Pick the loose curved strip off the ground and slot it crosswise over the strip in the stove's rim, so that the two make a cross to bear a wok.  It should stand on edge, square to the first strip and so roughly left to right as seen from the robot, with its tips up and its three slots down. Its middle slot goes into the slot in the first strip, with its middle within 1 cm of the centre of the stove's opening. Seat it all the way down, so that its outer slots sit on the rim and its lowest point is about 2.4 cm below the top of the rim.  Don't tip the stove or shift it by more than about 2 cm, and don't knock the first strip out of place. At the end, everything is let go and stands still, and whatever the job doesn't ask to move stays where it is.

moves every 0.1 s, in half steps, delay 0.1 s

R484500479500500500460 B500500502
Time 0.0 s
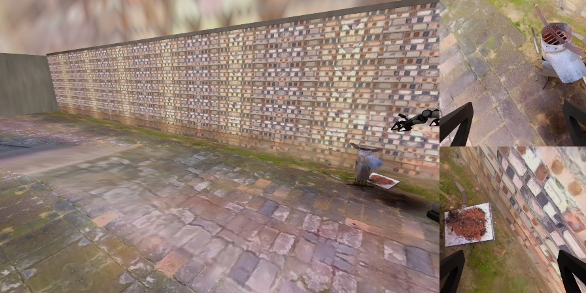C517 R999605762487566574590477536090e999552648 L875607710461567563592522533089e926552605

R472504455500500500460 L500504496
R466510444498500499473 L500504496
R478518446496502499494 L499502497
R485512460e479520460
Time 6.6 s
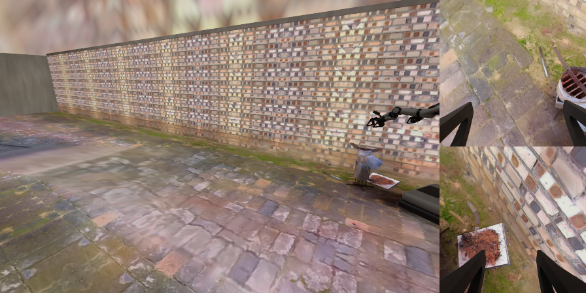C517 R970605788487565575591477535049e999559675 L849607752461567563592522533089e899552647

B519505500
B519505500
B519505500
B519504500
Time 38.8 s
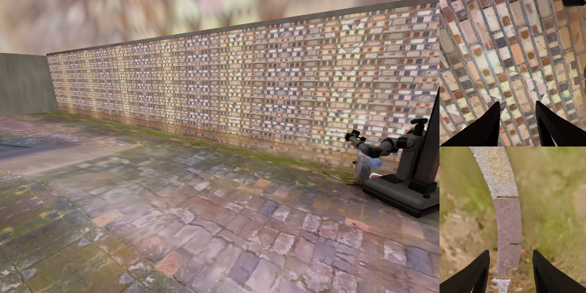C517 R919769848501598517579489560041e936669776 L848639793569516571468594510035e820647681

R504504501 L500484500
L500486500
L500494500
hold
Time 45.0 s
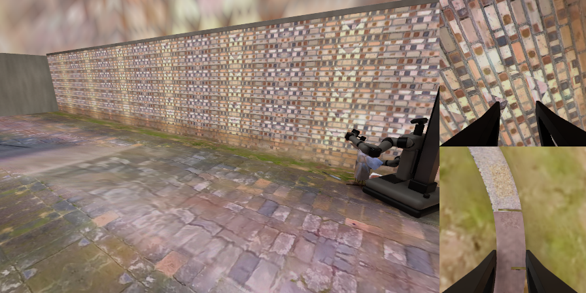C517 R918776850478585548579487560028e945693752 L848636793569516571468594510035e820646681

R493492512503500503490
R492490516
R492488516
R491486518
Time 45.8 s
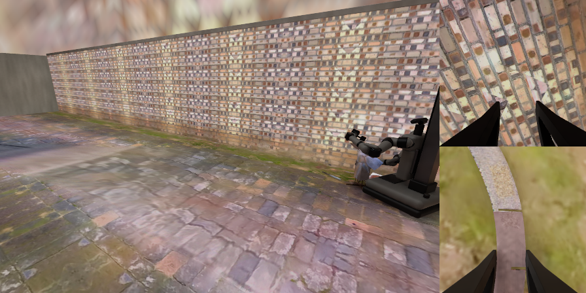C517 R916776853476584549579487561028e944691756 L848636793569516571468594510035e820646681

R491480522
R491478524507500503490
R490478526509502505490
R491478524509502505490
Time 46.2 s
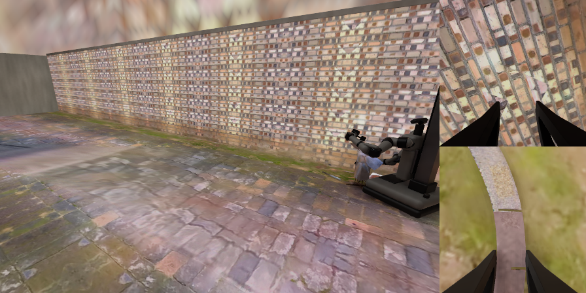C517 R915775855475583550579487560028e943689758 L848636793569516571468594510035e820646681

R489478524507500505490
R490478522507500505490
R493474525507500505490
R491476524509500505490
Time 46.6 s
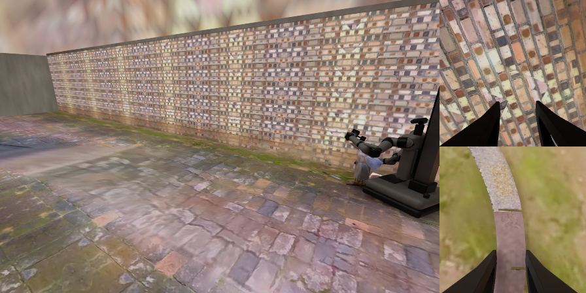C517 R913774856474582551579488560028e943688759 L848636793569516571468594510035e820646681

R491474529509500505490
R491476524509500505490
R491476522509500505490
R491476522509502505490
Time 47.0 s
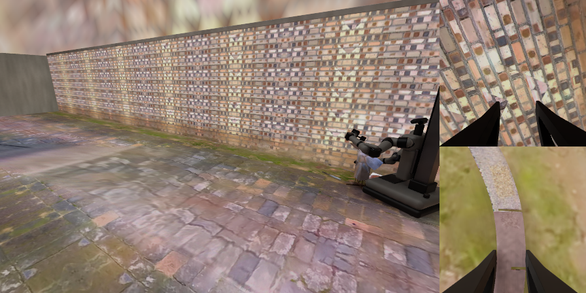C517 R912772859471580553579488560028e943687760 L848636793569516571468594510035e820646681

R494476521509502505490
R491472524509500505490
R490474520509500505490
R491472522510500506490
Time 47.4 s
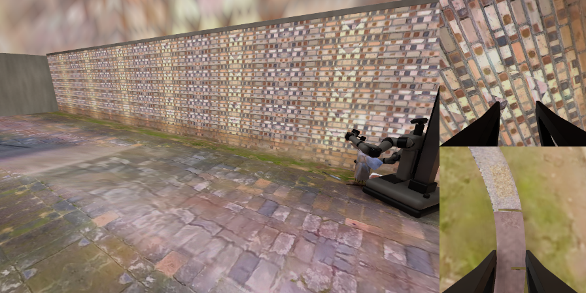C517 R911771861470577556580488559028e943687761 L848636793569516571468594510035e820646681

R495476519509500505490
R495478518507500505490
R495478519509502505490
R494476521509502505490
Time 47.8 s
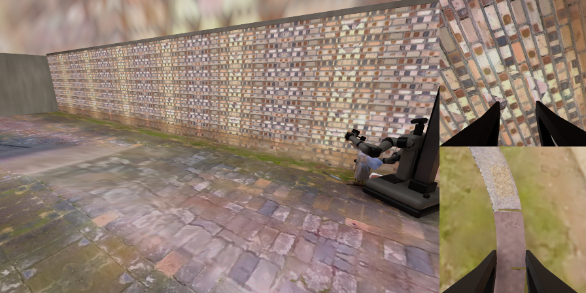C517 R910769862468575558580489559028e943687761 L848636793569516571468594510035e820646681

R495478518507500505490
R495480513
R498484512
R498486510
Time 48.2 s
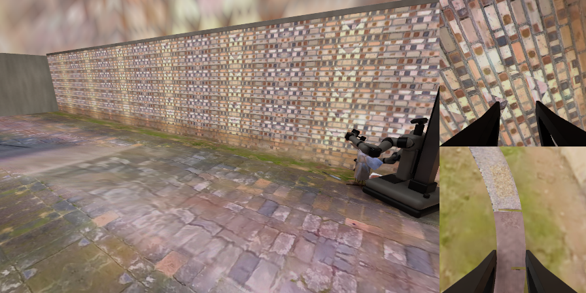C517 R910768864467573560580489558028e943687761 L848636793569516571468594510035e820646681

R496486509
R496486509
R499488508
R499490508
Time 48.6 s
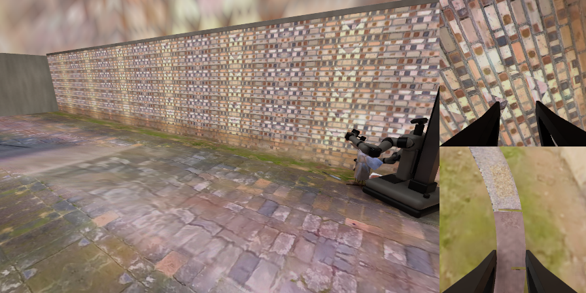C517 R910767864466573560580489558028e943687761 L848636793569516571468594510035e820646681

R500492506
R499494502
hold
R503502497
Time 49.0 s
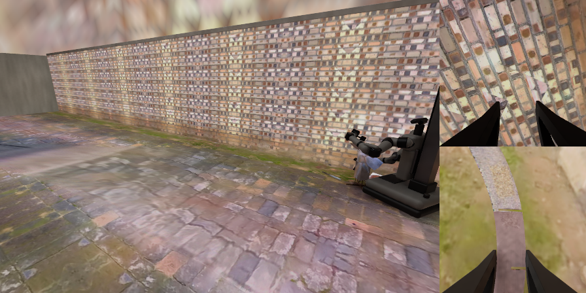C517 R909765865466571561580488558028e943687761 L848636793569516571468594510035e820646681

R501504496
hold
hold
hold
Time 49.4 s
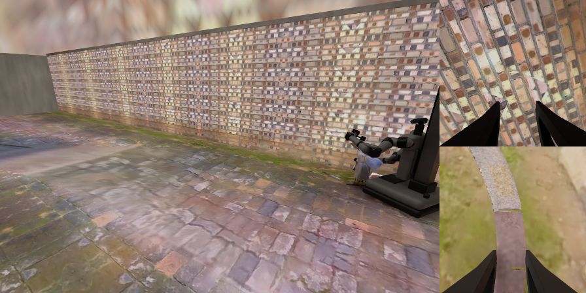C517 R909766865466572561580489559028e943687761 L848636793569516571468594510035e820646681

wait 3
R500482500 L504498500
R500466500 L509500499
R497444490503486499490 L511502500498498499500
R500438477503474499490 L506500500
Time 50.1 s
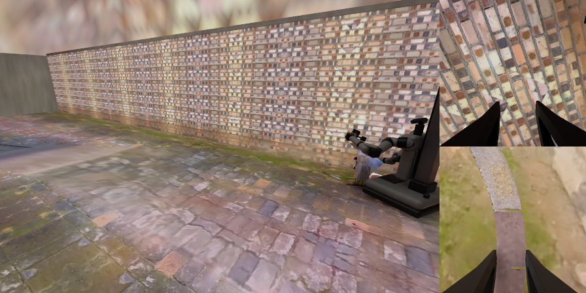C517 R909760865465571561580489559028e944689758 L849637793569516570468594510035e820646681

R509454476501476498490 L504500501
R518466470500478496490 L506500502
R512460464498472495500 L506502502500496500500
R506458472501476496500 L506502502
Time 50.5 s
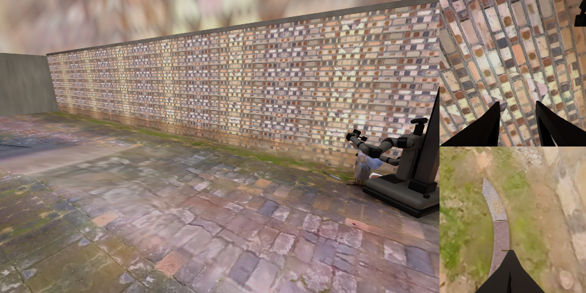C517 R909748862454570555568488572000e950694751 L851637793569516571468594510035e821647681

R500500500500500500500 L500500500500500500500
R500500500500500500500 L500500500
R497500492
R503486499
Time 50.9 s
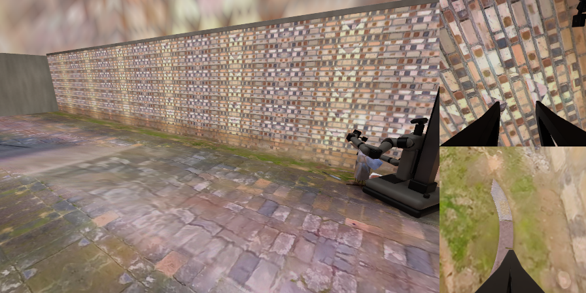C517 R909744861451569553563487576000e953696750 L851638793568515571469595509035e821648680

hold
R504506495
R504508495
R505524491488508491540
R505540491480516484540
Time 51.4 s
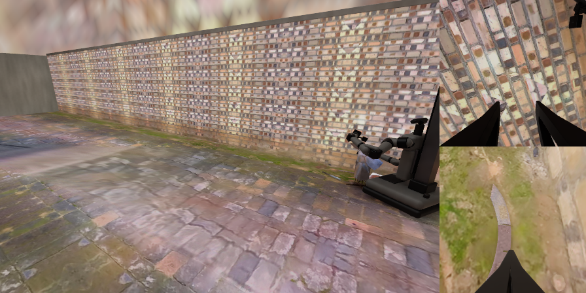C517 R909743861452570553563486576004e953695751 L851638793568515571469595509035e821648680

R501544492477520481533
R494532498479520481512
R497530501481518482500
R498534499481518482500
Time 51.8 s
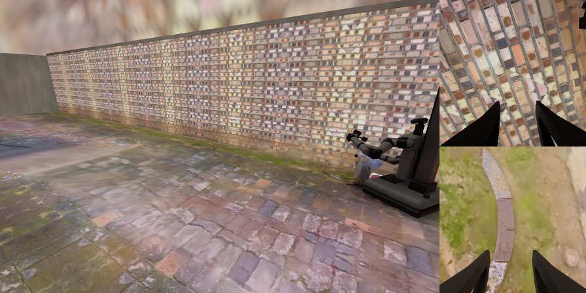C517 R910754859468583545571489569040e947691756 L851638793568515571469595509035e821648680

R503536499481518482500
R498530499484516485500
R492518503488512491500
R491510507494508493500
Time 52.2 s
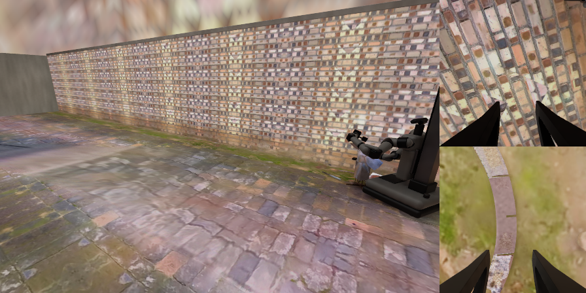C517 R912763857483592536578490562040e940682765 L852638793569515571469595510035e821648680

R491508507498504495500
R490506505497502497500
R492504503496502499500
R491500507497504497500
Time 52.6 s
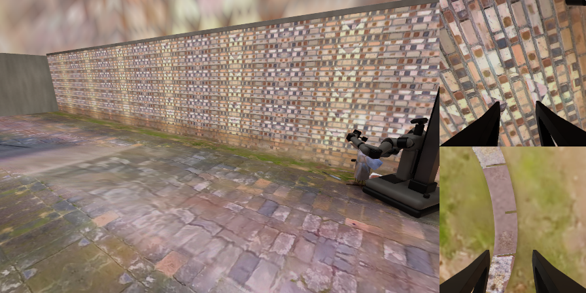C517 R912767857488594532580490560040e936673773 L851638793569515571469595510035e821648680

R491506512500504496500
R493520502497504497500 L500508500
R499520497 L500508500
R500514496
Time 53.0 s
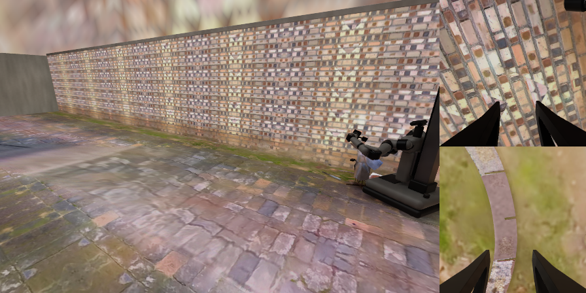C517 R911767858491595531581489558040e935672776 L851638793569515571469595510035e821651681

L500492500
L500490500
L500494500
hold
